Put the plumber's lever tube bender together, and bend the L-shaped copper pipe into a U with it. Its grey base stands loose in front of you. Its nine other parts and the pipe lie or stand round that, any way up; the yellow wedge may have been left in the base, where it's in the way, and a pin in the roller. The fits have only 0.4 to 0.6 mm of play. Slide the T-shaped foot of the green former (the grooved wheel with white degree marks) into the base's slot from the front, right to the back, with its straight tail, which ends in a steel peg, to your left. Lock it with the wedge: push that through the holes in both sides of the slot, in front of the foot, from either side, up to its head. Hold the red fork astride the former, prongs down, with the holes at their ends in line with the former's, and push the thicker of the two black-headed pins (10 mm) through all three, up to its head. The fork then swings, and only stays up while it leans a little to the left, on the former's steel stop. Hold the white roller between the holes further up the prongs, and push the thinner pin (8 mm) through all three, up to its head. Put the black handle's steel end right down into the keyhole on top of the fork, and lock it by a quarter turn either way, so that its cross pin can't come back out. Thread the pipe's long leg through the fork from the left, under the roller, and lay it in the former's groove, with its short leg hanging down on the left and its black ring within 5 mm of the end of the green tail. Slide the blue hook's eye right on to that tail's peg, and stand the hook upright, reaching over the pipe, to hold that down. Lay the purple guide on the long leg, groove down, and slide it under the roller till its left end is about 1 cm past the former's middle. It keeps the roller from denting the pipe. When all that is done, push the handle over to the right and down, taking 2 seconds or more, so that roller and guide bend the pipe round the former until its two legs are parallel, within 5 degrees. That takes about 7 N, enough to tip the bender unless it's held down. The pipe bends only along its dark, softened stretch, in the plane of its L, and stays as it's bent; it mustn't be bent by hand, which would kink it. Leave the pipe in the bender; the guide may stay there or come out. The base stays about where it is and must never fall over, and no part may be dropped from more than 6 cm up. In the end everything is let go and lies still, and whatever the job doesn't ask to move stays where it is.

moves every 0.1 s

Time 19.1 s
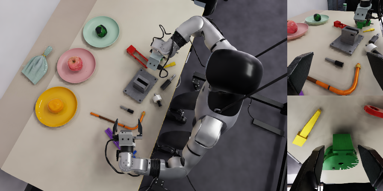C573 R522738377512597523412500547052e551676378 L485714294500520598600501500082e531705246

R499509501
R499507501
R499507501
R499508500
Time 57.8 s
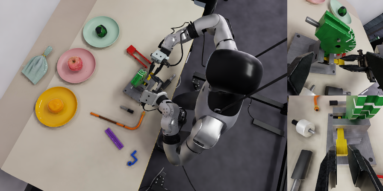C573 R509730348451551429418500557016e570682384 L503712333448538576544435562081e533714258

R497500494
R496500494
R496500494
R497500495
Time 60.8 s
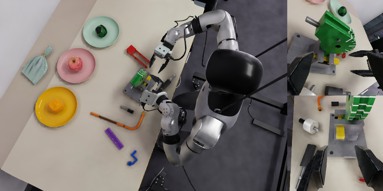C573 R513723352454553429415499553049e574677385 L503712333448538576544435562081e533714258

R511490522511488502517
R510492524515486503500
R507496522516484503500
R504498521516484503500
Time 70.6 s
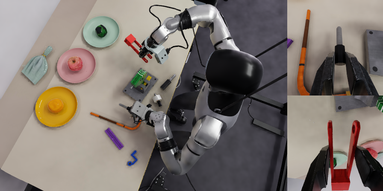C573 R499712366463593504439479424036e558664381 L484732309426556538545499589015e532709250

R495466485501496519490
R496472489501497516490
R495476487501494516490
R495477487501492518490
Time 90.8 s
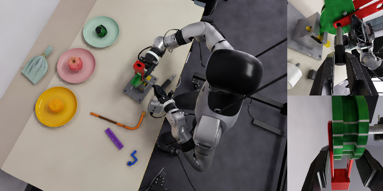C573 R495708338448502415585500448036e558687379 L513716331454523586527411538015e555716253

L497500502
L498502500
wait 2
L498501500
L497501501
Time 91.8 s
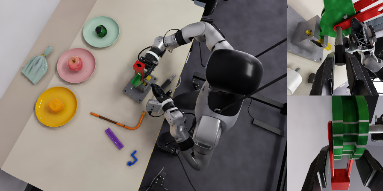C573 R495708338448502415585500448036e558687379 L511716332453523585527412539015e553717254

L497500502
L496500503
L495500503
L494500503
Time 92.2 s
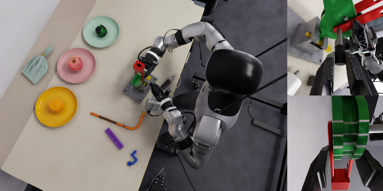C573 R495708338448502415585500448036e558687379 L510716333453523585527412539015e551717255

L496500502
L498500501
hold
hold
L498500500
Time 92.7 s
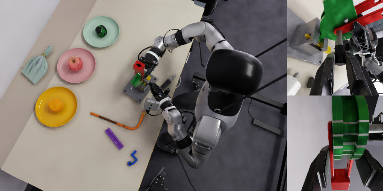C573 R495708338448502415585500448036e558687379 L509716333453523585527412539015e550718255

L497499501499500499490
L495499502
L494500503
L493500504
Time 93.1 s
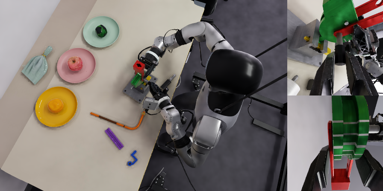C573 R495708338448502415585500448036e558687379 L508716334454525585527412540015e549718256

L493500504
L495500503
L498500501
hold
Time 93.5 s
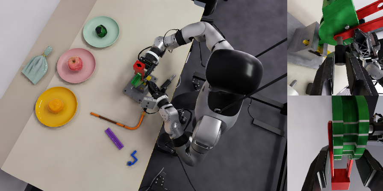C573 R495708338448502415585500448036e558687379 L506716335454525585526412540015e547718258

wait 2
R500500499502500498490
R499500499505500496490
R498501497507500495490
R498502497508499495490
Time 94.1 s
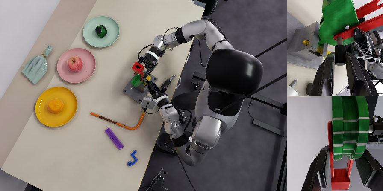C573 R495708338448509415585499448036e558685380 L506716335454525585526412540015e547718258

R499501498505499496514
R500501499502500498510
R500501500501500499507
hold
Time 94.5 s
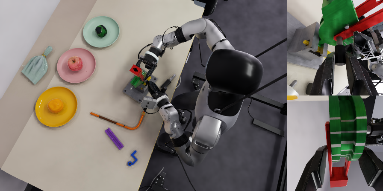C573 R495709337450512414586499449045e558683380 L506716335454525585526412540015e547718258

R499500502
R498499502
R498499502
R499500502
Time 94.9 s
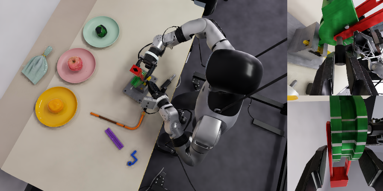C573 R495709337450513415586499449045e558683380 L506716335454525585526412540015e547718258

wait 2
L499500501
L498500501500499499490
L497500502
L496500502
L496500502
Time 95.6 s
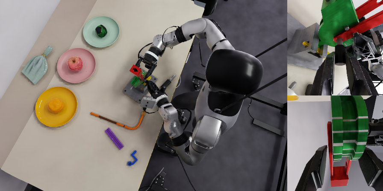C573 R495709337449513415586499449045e558683380 L505716335453525585525412540015e546718258

L496500502
L495500503
L494500504
L493500504
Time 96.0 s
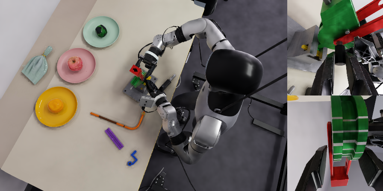C573 R495709337449513415586499449045e558683380 L504716336453525585525412540015e545719260

L494501503
L494500503
L494500503
L496500502
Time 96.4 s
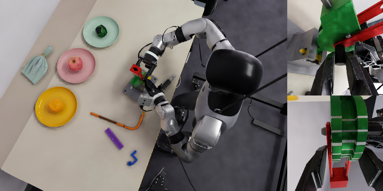C573 R495709337449513415586499449045e558683380 L503716337454525585525412540015e544719261

L497500501
L500500500
hold
L500500499
hold
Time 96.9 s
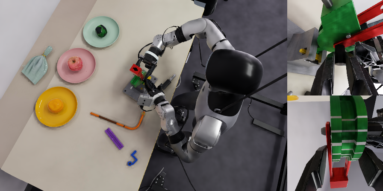C573 R495709337449513415586499449045e558683380 L503716337453525585525412540015e544719261

hold
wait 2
R500500500500501500506 L500500500500501500516
R500500500500500500506 L500500500500501500516
L500499501500501500512
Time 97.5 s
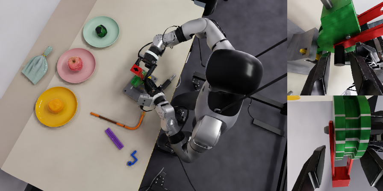C573 R495709338448513415585500448049e558683380 L502716337453525585525412540028e544719261

R501500498 L500500500
R501500497
R500501498
R502500502 L502498497
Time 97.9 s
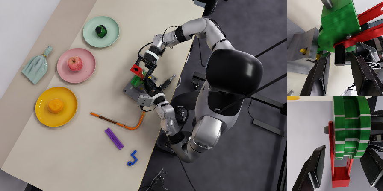C573 R495709338449513415586499448049e558683381 L503716337454525585525412540029e544719260

R505500505 L504497494
R509500511 L507495487
R510499518 L509495482
R513497522 L511494477500500501500
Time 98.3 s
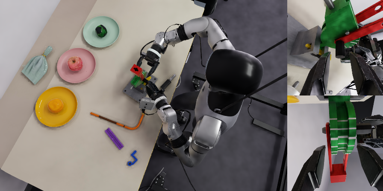C573 R498710341451515414587498450050e561682382 L505715332454525585525412540029e546717256

R515495525499502500500 L512492476
R517493525501505498500 L509491478499500507505
R520492522502507496500 L506491481498500511505
R524492515503509492500 L500494485496500517500
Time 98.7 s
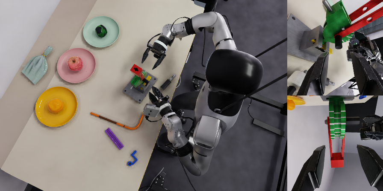C573 R504708349447517417584498446050e567679384 L508713326453523585530413540033e551714249

R526495511504511488500 L497496487495500521500
R527498507506512487500 L495497488494500523500
R526501505506512486500 L494498488493499523500
R524508502508512486500 L494497488493499523500
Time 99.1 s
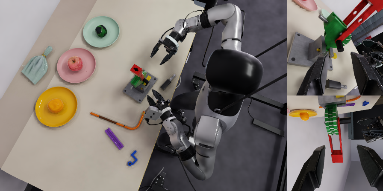C573 R514706355437533430572491431050e581668385 L507711322448514584553427544033e554711245

R523514500509513485500 L494497488493499523500
R522521498510513485500 L494497488493499523500
R521524498510512485500 L493498488493499523500
R520525498510512485500 L492497487493499523500
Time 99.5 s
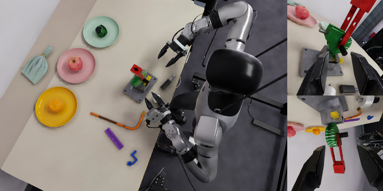C573 R521711355434551445559489420050e588663383 L505709318446505584570447548033e557709243

R520525499511512484500 L492495486493499523500
R517522494511511484500 L491492485493499523500
R514520489512510484500 L491491484493499522500
R506515477512508483500 L490490484493499522500
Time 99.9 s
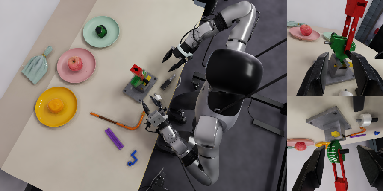C573 R525718353439569463546493412050e588662382 L502706314446495584581471550033e558707241

R501511466512505481500 L491489483494499522500
R499509461511503480500 L491490484494499522500
R499508465512504480500 L491490484494499521500
R500507477509504485500 L493494488494498516500
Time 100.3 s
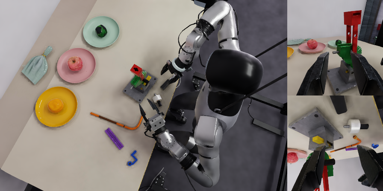C573 R523719339452583472546496411050e571664384 L500702310448487585586492551033e558706240

R497506478509505486500 L493494488494498516500
R494505476510506486500 L493493488494499517500
R496504477507504488500e456492476 L494495490495499514500
R495504485507506488500e468491475 L496496493495499515500
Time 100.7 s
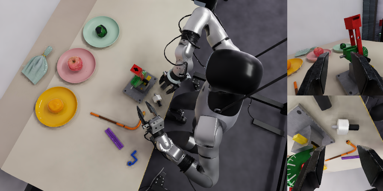C573 R521720328465592483545500411050e550663376 L498699307451481585585512551033e557706240

R494504486507506489500 L497498495495499517500
R496504487505504491500 L497499496496498514500
R497502498502505496500 L500502499495498515500
R499501503501504499500 L502503503494499518500
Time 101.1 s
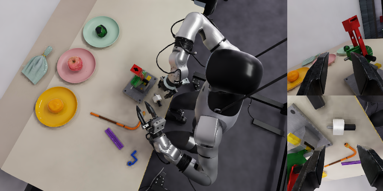C573 R520721324472595488543501410050e544661370 L498697307455476586581530550033e556707241

R499500502 L504505507493499521500
L505506508493499521500
L506507508493499521500
L505506507494499521500
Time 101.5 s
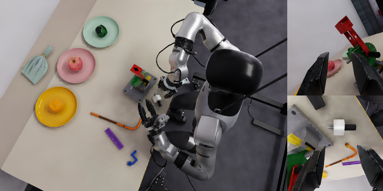C573 R520721324473596489541501409050e544661370 L500698310462471588570554547033e554711245

L503506505496499514500
L503505504496499512500
L503505505496499513500
L503504504496499513500
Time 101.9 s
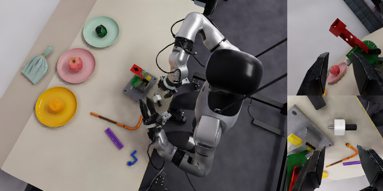C573 R520721324472596489541501409050e544661370 L501699312468469590559567544033e553713248

L502504504496499513500
L502504503496499512500
L501503502498499508500
L500503499499499503500
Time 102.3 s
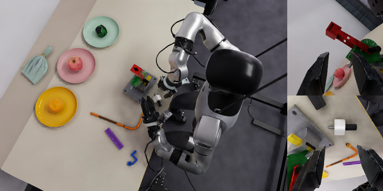C573 R520721324472596489541501409050e544661370 L502700314472468591551576542033e551714250

L499502498
L499501498
L498501498
L499501498
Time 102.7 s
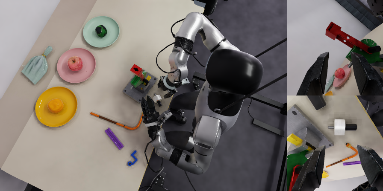C573 R520721324472596489541501409050e544661370 L502700314472468591550576542033e551714250

L499501498
hold
hold
hold
R499509499
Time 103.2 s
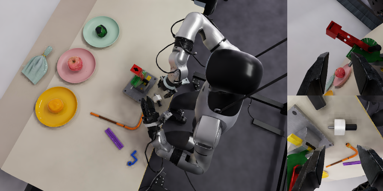C573 R520721324473596489541501409050e544662370 L502700314472468590550576542033e552714250

R497518498
R495523499500501500500
R494521500
R495518499
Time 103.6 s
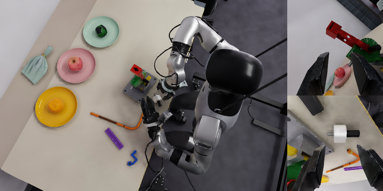C573 R519728324474596490539501408050e542666369 L502700314472468590550576542033e552714250

R496515499
R497512499
R497510500
R498509499
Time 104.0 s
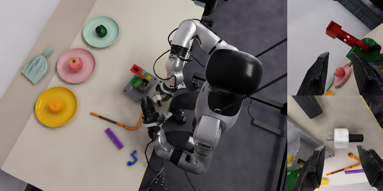C573 R518733324473596490539501408050e541669368 L502700314472468591550576542033e552714250

R499507499
R499507499
R499508499
R499507498
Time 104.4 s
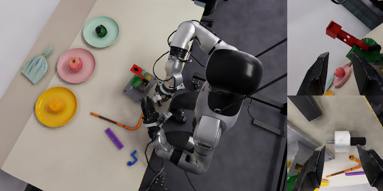C573 R518735324473596490539502408050e540671368 L502700314472468591550576542033e552714250

R499504499
R500502499
R501501499
hold
hold
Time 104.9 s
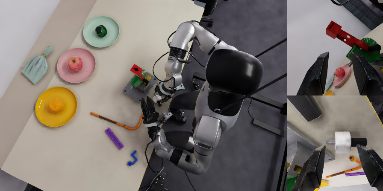C573 R517736324473596490539502408050e540671367 L502700314472468591550576542033e552714250

hold
hold
hold
R501500499499500500460
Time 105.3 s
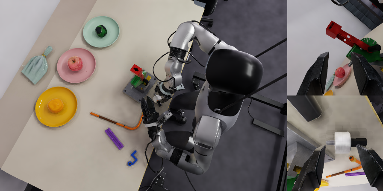C573 R517736324473596490539501408043e540671367 L502700314472468591550576542033e552714250

R501500499499500500460
R500500500500500500464
R499500500500500500476
R499500500500500500476
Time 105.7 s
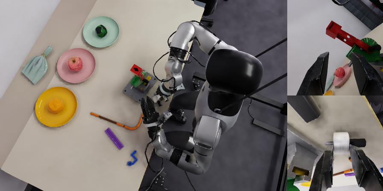C573 R518736323473596489539501408024e540671368 L502700314472468591550576542033e552714250

R499500500500500500476
R500490500
R500480500
R500472500
R502471498
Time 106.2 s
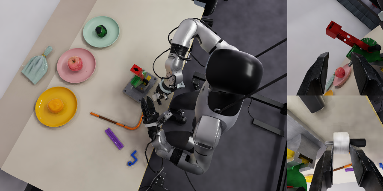C573 R517731324472595490540502408024e541668368 L502700314472468591550576542033e552714250

R502481498
R502491498
R501497499
R500498500
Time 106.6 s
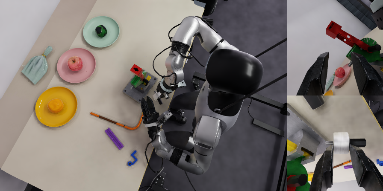C573 R517726323473596489540501408024e542665368 L502700314472468591550576542033e552714250

R500498500
hold
hold
hold
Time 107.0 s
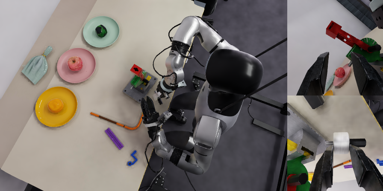C573 R518726323473596489540501408024e542664368 L502700314472468591550576542033e552714250

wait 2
R501493510497498503490
R502486521494496507490
R503481530493493510490
R506481529492490510490
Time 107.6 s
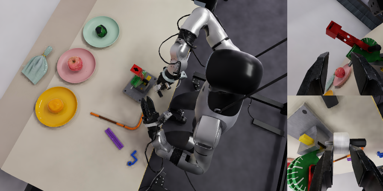C573 R518720332465592482541497409024e553662377 L502700314472468591550576542033e552714250

R506484526493490509490
R506484526493490509490
R505482527492489510490
R504483528493491509490
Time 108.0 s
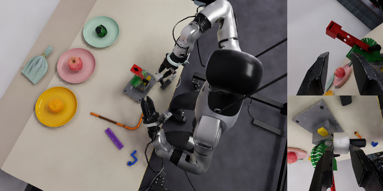C573 R519713343457585469549493413024e571660383 L502700314472468591550576542033e552714250

R501483526492490511490
R498481525490489513490
R492480525489489516490
R489480519489488516490
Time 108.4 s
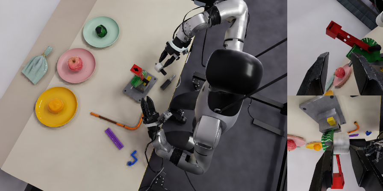C573 R519706351449572453560490420024e583660383 L502700314472468591550576542033e551714250

R488482515489489516490 L501489506497500504500
R488484516489490516490 L503477511495500508500
R486487510489490516490 L506468518491499513500
R483489504489491516490 L507466522489499515500
